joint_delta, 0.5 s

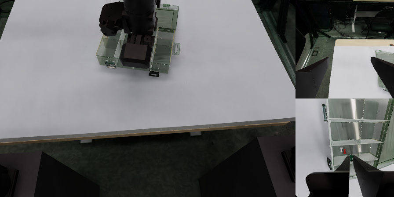R joints 50 123 102 -64 11 -27, 304 0 64, 20 -5 -98, 95 -22 21, 5. L joints 1 70 75 -43 0 0, 357 315 289, 78 1 -62, 1 -100 0, 86. Camera -67 17 454, 49 -3 -87, -7 -100 0

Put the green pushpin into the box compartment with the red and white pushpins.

R494519471552502491495
